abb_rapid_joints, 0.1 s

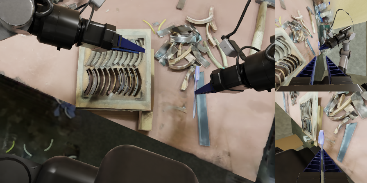R joints 72 -149 -91 -79 -146 86 -86, 358 -135 139, -23 54 -81, 35 -73 -58, 7. L joints 99 126 112 -113 171 37 90, 380 58 228, 23 -92 -31, -15 -34 93, 35. Camera 141 47 854, 22 -3 -98, 32 -94 10
T_ROB_R: MoveAbsJ [71.9,-149.0,-90.6,-79.1,-146.1,85.7,-86.4], vmax, fine, tool0;
T_ROB_R: g_MoveTo 7.4;
T_ROB_L: MoveAbsJ [99.5,125.7,111.7,-113.4,170.7,37.2,90.5], vmax, fine, tool0;
T_ROB_L: g_MoveTo 35.3;

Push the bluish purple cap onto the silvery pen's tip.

T_ROB_R: MoveAbsJ [65.4,-152.4,-85.9,-81.4,-136.4,88.5,-77.7], vmax, fine, tool0;
T_ROB_R: g_MoveTo 0.0;
T_ROB_L: MoveAbsJ [100.4,122.5,112.8,-111.6,172.9,41.6,92.0], vmax, fine, tool0;
T_ROB_L: g_MoveTo 36.3;
